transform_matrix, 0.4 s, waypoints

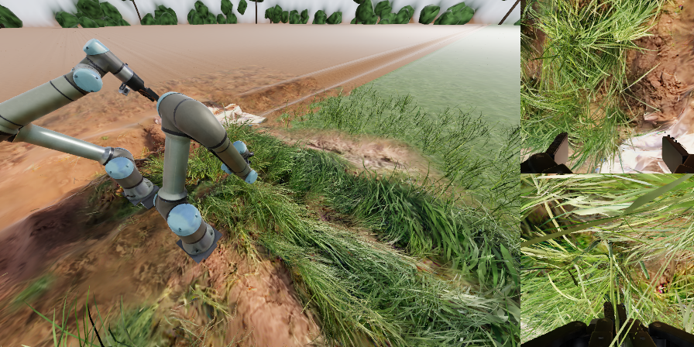R 606 -120 230, 56 32 -76, -67 72 -18, 6. L 371 334 617, 49 -2 -87, 0 100 -2, 87. Camera -82 -706 969, 58 39 -71, 55 -83 0
right matrix: -0.491 -0.669 0.558 0.606 -0.615 0.720 0.322 -0.120 -0.617 -0.185 -0.765 0.230; gripper: 0.006
left matrix: -0.872 -0.002 0.489 0.371 -0.011 1.000 -0.016 0.334 -0.489 -0.020 -0.872 0.617; gripper: 0.087

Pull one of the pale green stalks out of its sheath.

right matrix: -0.502 -0.663 0.555 0.587 -0.593 0.731 0.337 -0.122 -0.630 -0.160 -0.760 0.292; gripper: 0.000
